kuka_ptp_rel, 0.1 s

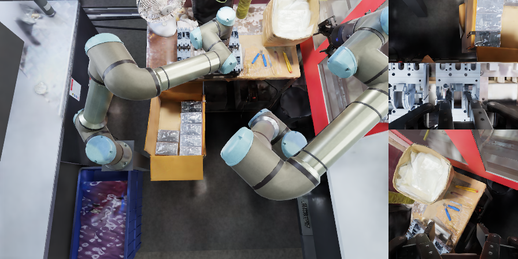R joints 43 -128 112 -94 -69 -159, 368 -481 415, 47 1 -88, -80 -43 -42, 65. L joints 32 -54 73 -110 -90 -58, 489 -124 115, 0 0 -100, -1 100 0, 22. Camera -143 21 1109, 24 -1 -97, -3 -100 0

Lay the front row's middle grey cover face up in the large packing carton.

R: PTP_REL {A1 0.00, A2 -0.13, A3 0.14, A4 -0.27, A5 0.00, A6 -1.68}
R: GRIP(65.2)
L: PTP_REL {A1 0.02, A2 -0.41, A3 -0.43, A4 0.84, A5 -0.03, A6 0.01}
L: GRIP(0.0)
